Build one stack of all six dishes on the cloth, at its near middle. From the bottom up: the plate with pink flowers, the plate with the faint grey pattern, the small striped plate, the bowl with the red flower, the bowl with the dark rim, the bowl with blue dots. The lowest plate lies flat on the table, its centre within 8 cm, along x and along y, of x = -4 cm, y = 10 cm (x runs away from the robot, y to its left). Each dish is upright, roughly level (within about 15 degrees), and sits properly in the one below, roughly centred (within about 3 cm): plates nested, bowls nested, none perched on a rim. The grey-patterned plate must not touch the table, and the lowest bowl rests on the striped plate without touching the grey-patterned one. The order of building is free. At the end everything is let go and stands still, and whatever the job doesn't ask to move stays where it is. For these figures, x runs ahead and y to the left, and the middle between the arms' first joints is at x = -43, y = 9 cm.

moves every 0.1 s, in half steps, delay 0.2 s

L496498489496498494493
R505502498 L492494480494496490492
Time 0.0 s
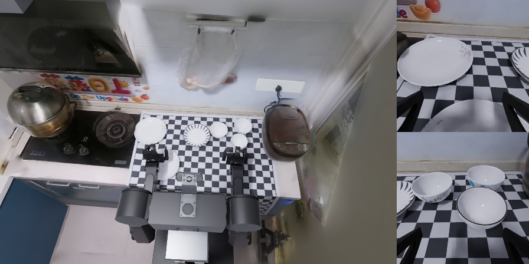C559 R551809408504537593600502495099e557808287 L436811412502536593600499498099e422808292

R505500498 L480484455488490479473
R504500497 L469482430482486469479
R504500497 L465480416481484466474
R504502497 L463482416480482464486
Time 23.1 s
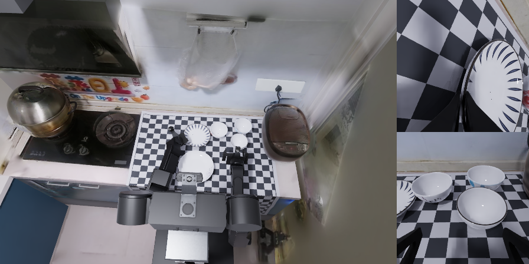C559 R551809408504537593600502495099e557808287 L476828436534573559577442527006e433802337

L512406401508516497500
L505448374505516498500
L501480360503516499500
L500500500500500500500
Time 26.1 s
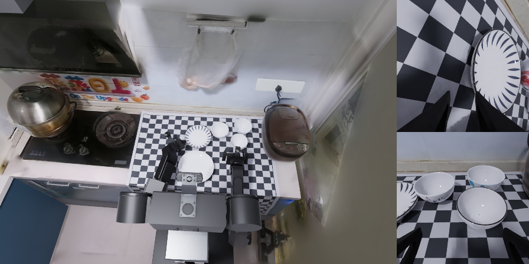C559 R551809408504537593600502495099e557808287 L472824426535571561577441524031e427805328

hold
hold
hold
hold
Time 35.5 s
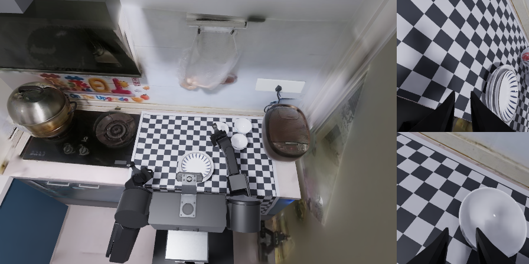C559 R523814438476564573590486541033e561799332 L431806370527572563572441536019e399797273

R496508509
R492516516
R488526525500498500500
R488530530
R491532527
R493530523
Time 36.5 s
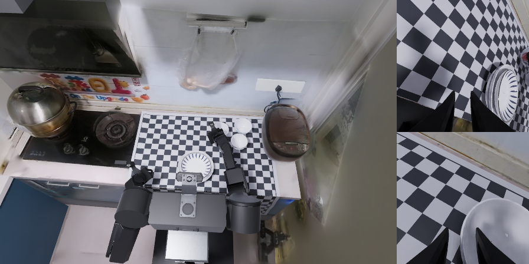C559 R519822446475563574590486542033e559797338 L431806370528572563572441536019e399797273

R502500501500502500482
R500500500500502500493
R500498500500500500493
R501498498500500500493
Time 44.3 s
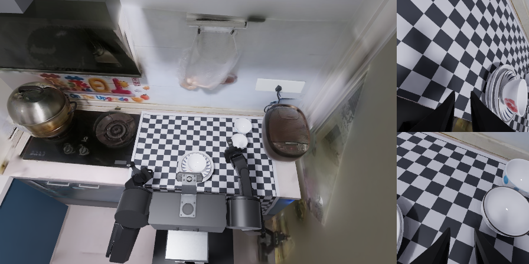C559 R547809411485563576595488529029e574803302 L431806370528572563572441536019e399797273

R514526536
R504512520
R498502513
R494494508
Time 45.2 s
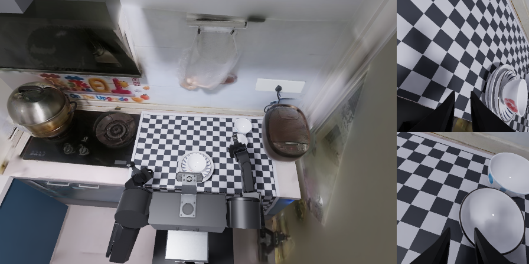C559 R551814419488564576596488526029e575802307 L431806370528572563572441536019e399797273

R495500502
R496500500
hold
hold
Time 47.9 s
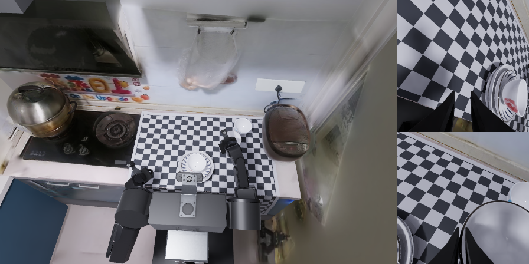C559 R529797414475565572590487542007e568803314 L431806370528572563572441536019e399797273

R379488406503468504493
R379492406501466503493
R387494408502470501493
R390492411502474501493
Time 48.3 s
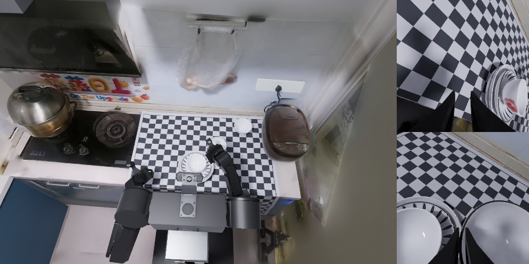C559 R506795397460565565578488561007e562806310 L431806370528572563572441536019e399797273

R403494420500478504493e468510478
R419494432500480504493e477508484
R453496455502486501493
R469496467501492503493
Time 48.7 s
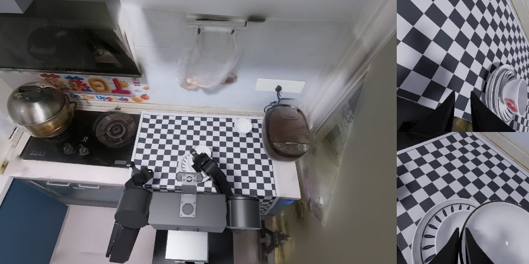C559 R489795384451564559569487571007e556808307 L431806370528572563572441536019e399797273

R485496480
R494496486
R498496490
R497494492
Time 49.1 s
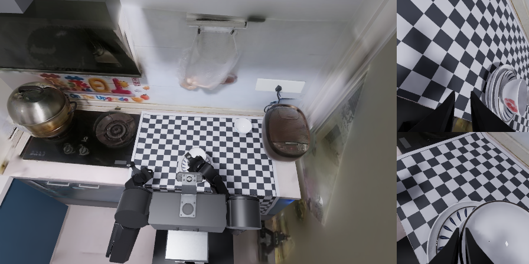C559 R484795380448564556565487575007e555808306 L431806370528572563572441536019e399797273

R497494492
R497494492
R499498493
R500500496
hold
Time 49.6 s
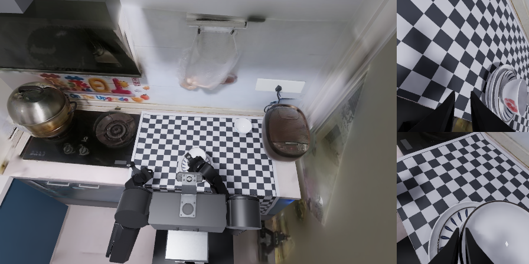C559 R483794380448564557565487575007e555808306 L431806370528572563572441536019e399797273

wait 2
R499512497496500500493
R498524495493500501493
R500548496493500501493
R501568498494502499493
R508574497492502494493
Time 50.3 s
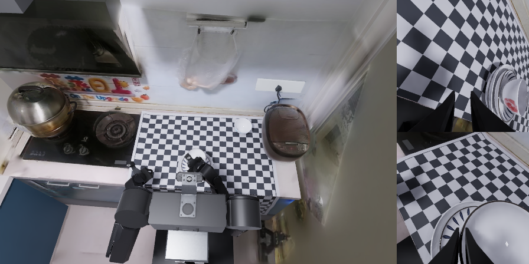C559 R483795379446563556565489575007e554808304 L431806370528572563572441536019e399797273

R509566495492500494493
R513548502496500494493
R513540500496500494493
R512532497496500494493
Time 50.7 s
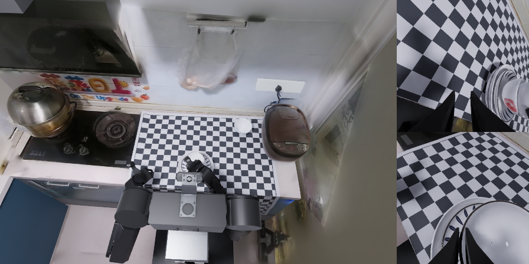C559 R481804379446563556566491575007e555809300 L431806370528572563572441536019e399797273

R512526497496500494493
R512522497
R512520499
R512520499
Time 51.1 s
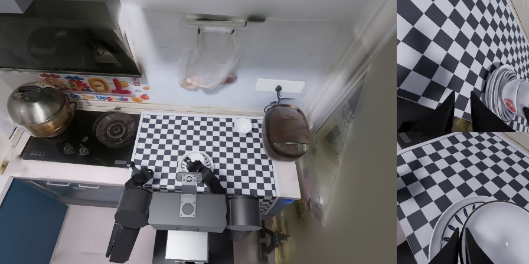C559 R482805379446563556566491574007e556809299 L431806370528572563572441536019e399797273

R510516498
R504506497
hold
hold
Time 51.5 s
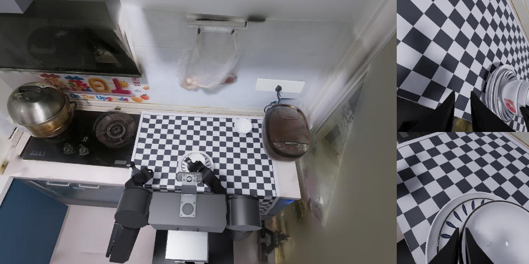C559 R483807379447565555566490575007e557808299 L431806370528572563572441536019e399797273

R500502500500500500515
R502502501500500500515
R500502500500500500513
hold
hold
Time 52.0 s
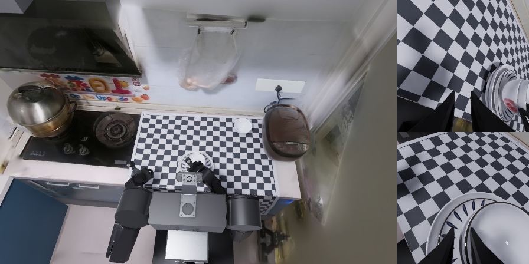C559 R483807379447564555566490575020e557808299 L431806370528572563572441536019e399797273

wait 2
R509492491
R517484484
R532468480
R543452485
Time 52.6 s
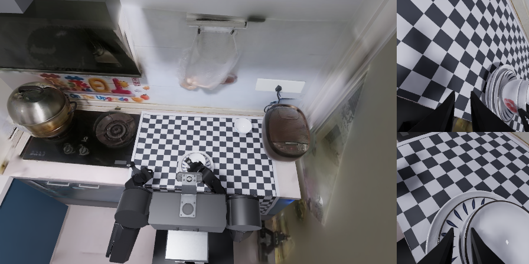C559 R484808377448566554565490575021e558808298 L431806370528572563572441536019e399797273

R560454522506512501500
R576464559507520499500
R591472588507522499506
R606470611510524498506
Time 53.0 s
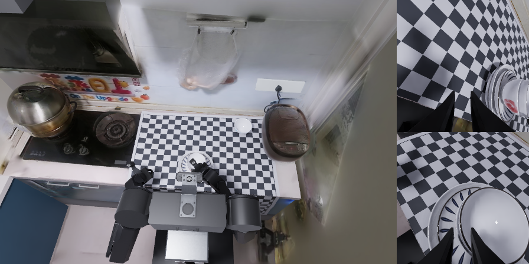C559 R493804377450567555568491573021e564807298 L431806370528572563572441536019e399797273

R618482619509530495506
R615492615507532495500
R609498610504530495500
R611498611505530498500
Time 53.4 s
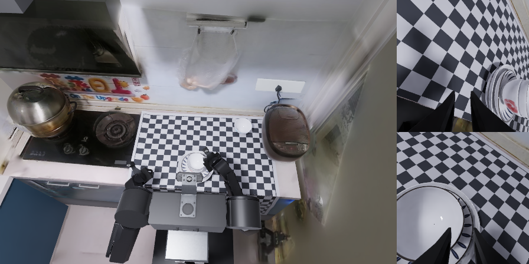C559 R512801396462566565579486560028e570804305 L431806370528572563572441536019e399797273

R614500613506530496500
R616506609504530495500
R615508611504528497500
R614510608504524497500
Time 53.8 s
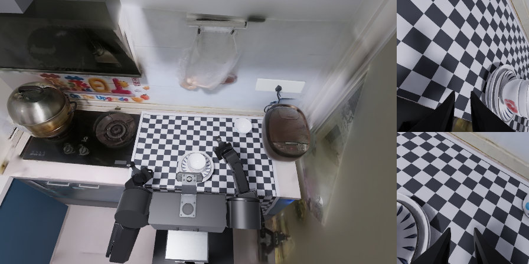C559 R532804415476565572588482545028e575800314 L431806370528572563572441536019e399797273

R611518607504524497500
R608524603504526497500
R579530589502520501500
R558530579499512502500
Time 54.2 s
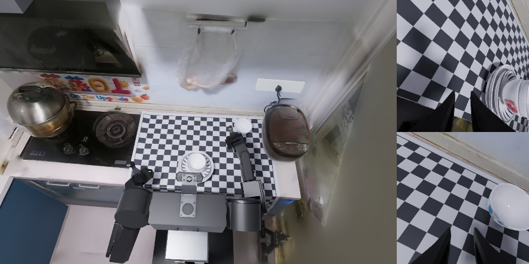C559 R551809435489563577593479531028e578796324 L431806370528572563572441536019e399797273

R530520557499506502500
R510510543
R498498523
R492490516
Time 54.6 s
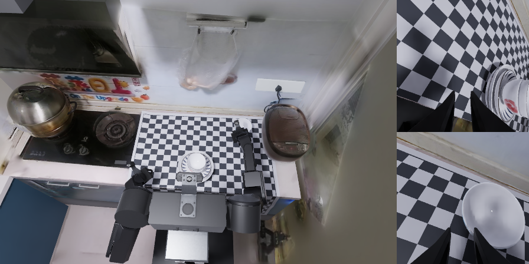C559 R560815445493563577594479525028e578793331 L431806370528572563572441536019e399797273

R489482514
R489482514
R489482514
R489480514
R488484512
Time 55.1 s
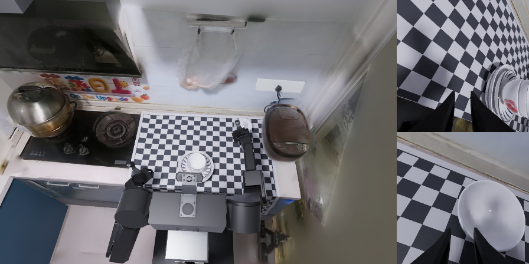C559 R561816446494564577595479525028e578792332 L431806370528572563572441536019e399797273

R488492506
R490498502
R493498501
hold
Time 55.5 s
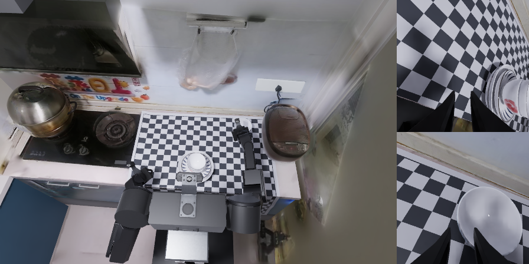C559 R560814447493563577595479525028e578792333 L431806370528572563572441536019e399797273

hold
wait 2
R497506510
R495514520
R491524529500502500500
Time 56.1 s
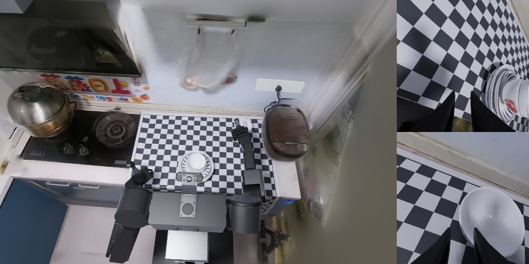C559 R559814447493562578595480525028e577791334 L431806370528572563572441536019e399797273

R490534531
R491538527
R498536523
R503526517
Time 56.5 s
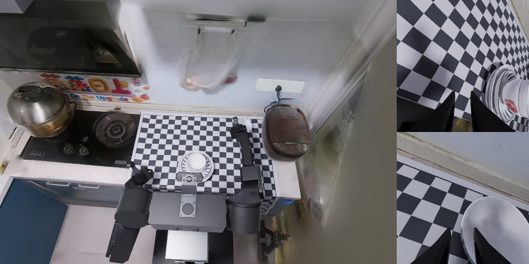C559 R556818454492561579595480525028e575790339 L431806370528572563572441536019e399797273

R501520512
R500514504498500499472
R500508500498500499472
R501506498499500497486
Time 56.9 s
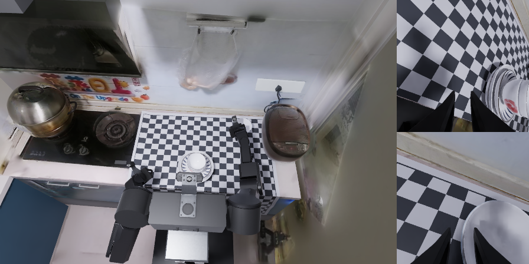C559 R557820456493562578595480525015e574789342 L431806370528572563572441536019e399797273

R501506498499500497494
R501506498498500499494
R501506498498500499494
R496492494
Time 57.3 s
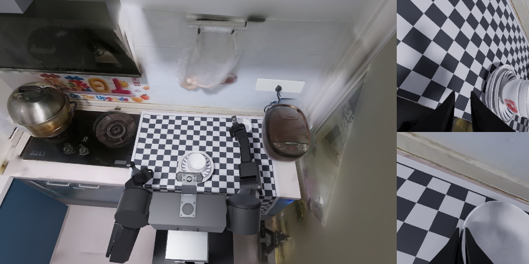C559 R557820457493562578595480524007e573789342 L431806370528572563572441536019e399797273

R492478489500498500494
R478444476502494501494
R469410467504490502494
R459384451509488500494
R453374440510488498494
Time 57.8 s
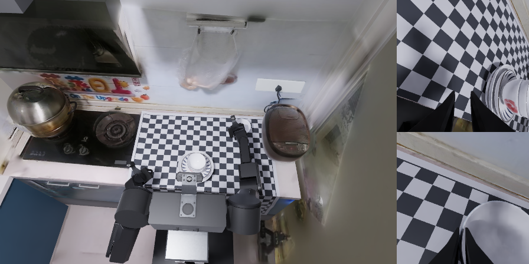C559 R551815452490566575594481529007e573790340 L431806370528572563572441536019e399797273

R445386425511486501494
R439398415511482501494
R428426405509478500494
R419442401509474500494
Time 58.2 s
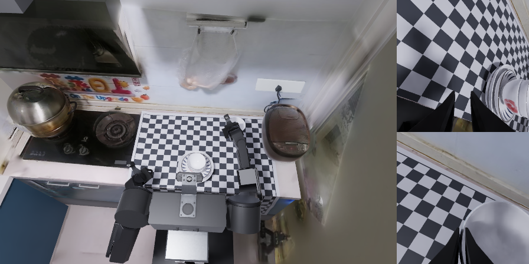C559 R538796439482565574590480539007e573793334 L431806370528572563572441536019e399797273

R411462395506472501494
R402476391504472502494
R396486388504472502494
R395488387505470503494
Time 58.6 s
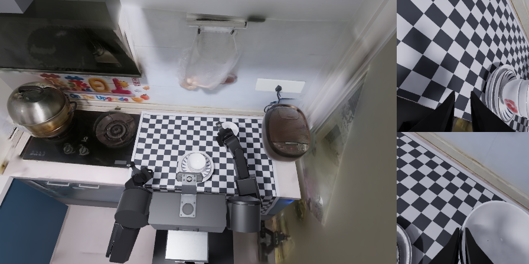C559 R524789420471564571583479552007e572798326 L431806370528572563572441536019e399797273

R397488386503470504494
R401490388503470504494
R401488392503474504494
R405490392504480502494
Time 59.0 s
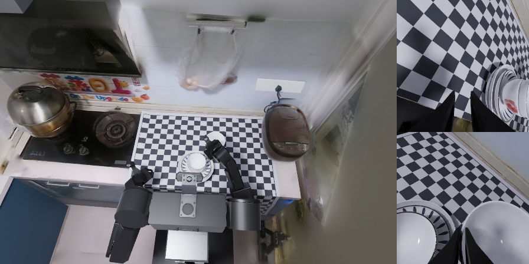C559 R506789402459564565573479566007e567802319 L431806370528572563572441536019e399797273

R418488407503482504494e473514469
R431490418502482505494e484508477
R461494448502488501494
R477494465501494503494
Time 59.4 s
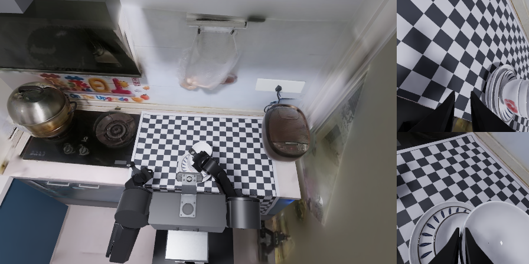C559 R487789383449563559561479576007e560806313 L431806370528572563572441536019e399797273

R488494479
R494492486
R500494491
R499494493
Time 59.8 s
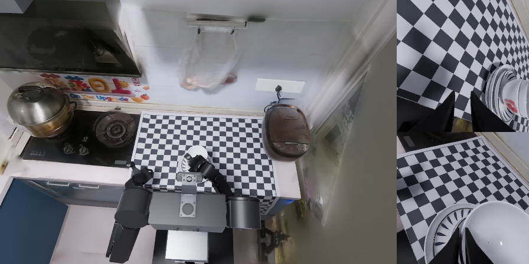C559 R485789379448563557560479577007e559806312 L431806370528572563572441536019e399797273

R499494493
R500494491
R499496493
hold
hold
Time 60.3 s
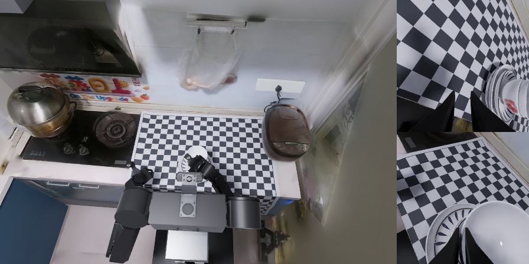C559 R485788378447563557560479578007e559806311 L431806370528572563572441536019e399797273

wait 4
R501510507497500496494
R501522512495500493494
R500546513495500493494
R498566513496500494494
R502568505496498494494
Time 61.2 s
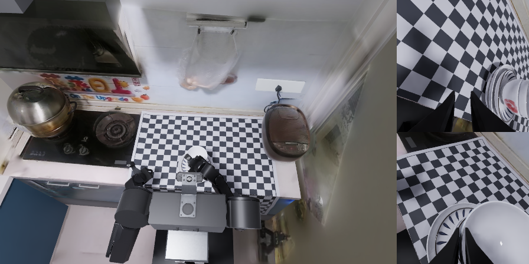C559 R484790379448563558560479577007e559806310 L431806370528572563572441536019e399797273

R504568495492498494494e526496484
R512552499495500493494
R513544500497500492494
R512532499496500494494
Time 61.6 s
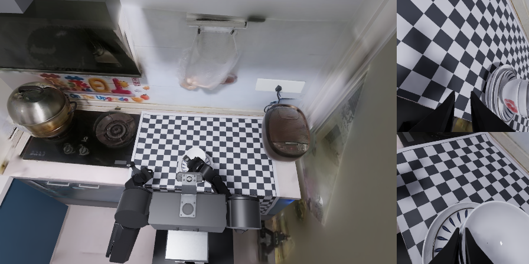C559 R483799380448563557559479578007e560807308 L431806370528572563572441536019e399797273

R511524496496500494494
R512520499496500494494
R512520499496500494494
R512520499496500494494
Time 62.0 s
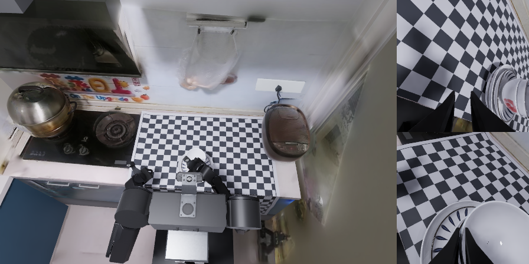C559 R483799380448563557560479578007e561807308 L431806370528572563572441536019e399797273

R512520499496498494494
R509516500
R506508501
hold
hold
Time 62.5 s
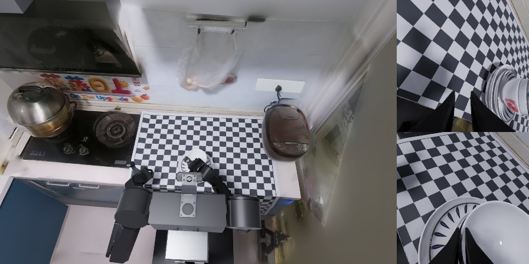C559 R484801380449565557559479578007e562806307 L431806370528572563572441536019e399797273

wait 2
R500504500500500500516
R500504500500500500516
R502504501500500500513
R500496500
R500494500
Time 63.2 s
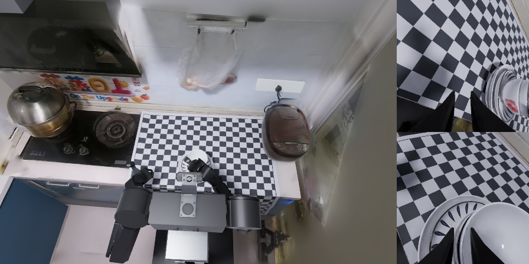C559 R484803380449566556559479578021e563806307 L431806370528572563572441536019e399797273

R499494502
R499494502
R508486493
R515476483
R543458476500506500500
R562444468502508501500
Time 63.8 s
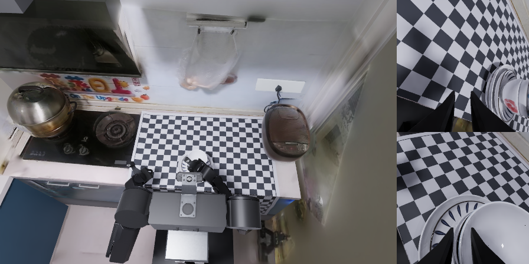C559 R485801379449566555558479579021e565806307 L431806370528572563572441536019e399797273

R596444480504516502500
R620454491504520502500
R639470498503532499500
R646482497502540496500
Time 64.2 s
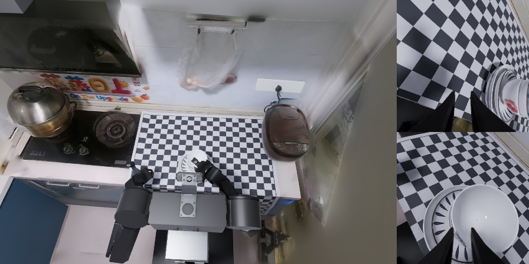C559 R497793374452566557563480575021e572804302 L431806370528572563572441536019e399797273

R622490492501534498500e565464429
R601494493503526499500e559462442
R569496495503516499500
R546498496500510500500
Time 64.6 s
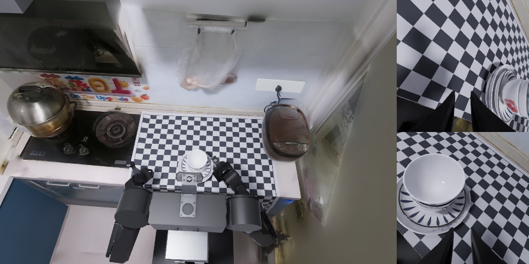C559 R525791375468566568579479557021e586797291 L431806370528572563572441536019e399797273

R521496499
R513496500
R504498497
R504498497
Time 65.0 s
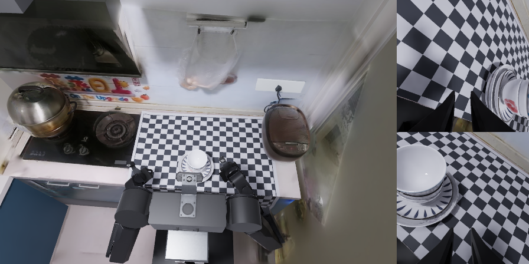C559 R530791374471566569581479554021e590794287 L431806370528572563572441536019e399797273

R504498497
R504498497
hold
hold
hold
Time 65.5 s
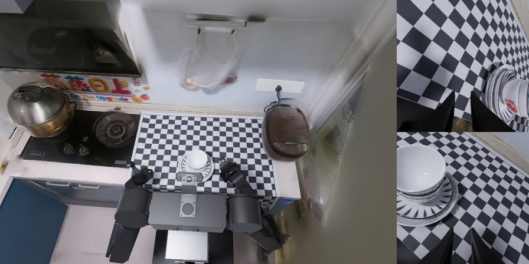C559 R531791374471566569582479554021e590794286 L431806370528572563572441536019e399797273

hold
hold
hold
hold
